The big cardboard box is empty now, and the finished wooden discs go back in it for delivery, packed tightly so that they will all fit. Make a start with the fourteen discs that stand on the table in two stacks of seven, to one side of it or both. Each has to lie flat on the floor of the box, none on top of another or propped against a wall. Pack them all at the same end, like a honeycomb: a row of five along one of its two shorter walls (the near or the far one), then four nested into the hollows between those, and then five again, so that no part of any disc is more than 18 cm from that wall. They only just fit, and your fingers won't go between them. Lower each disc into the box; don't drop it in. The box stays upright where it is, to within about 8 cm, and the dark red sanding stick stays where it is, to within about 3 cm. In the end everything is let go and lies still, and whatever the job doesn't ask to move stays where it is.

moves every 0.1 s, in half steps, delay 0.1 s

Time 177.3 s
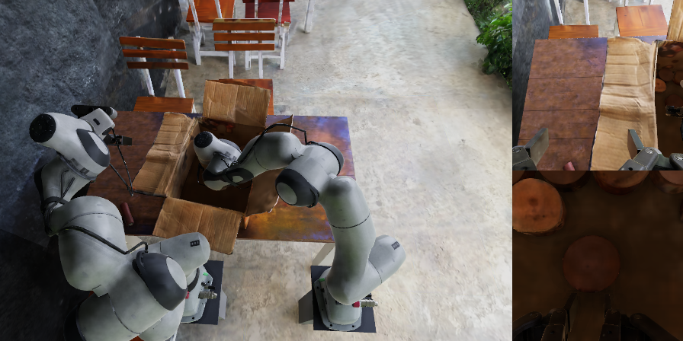C561 R455803415502599513598500480032e538675348 L380712398503587549600500494087e443646263

R511500549
R513502570
R515506580
R514510568
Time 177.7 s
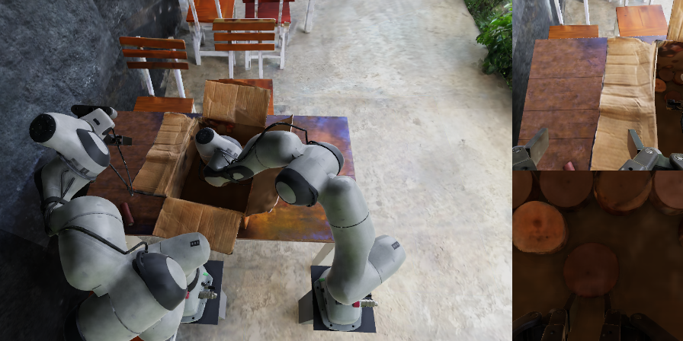C561 R456802422502599516598501481032e538676349 L380712398503587549600500494087e443646263

R510510553
R504508531494502499500
R501506516494502499500
R499502504494502499500
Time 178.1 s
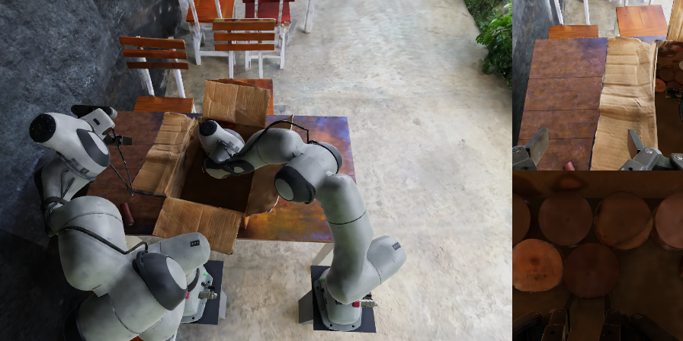C561 R458803431503599516598501481032e538680352 L380712398503587549600500494087e443646263

R500500498494502499500
R496490479494502501535
R493478460494502501535
R504432460494502501534
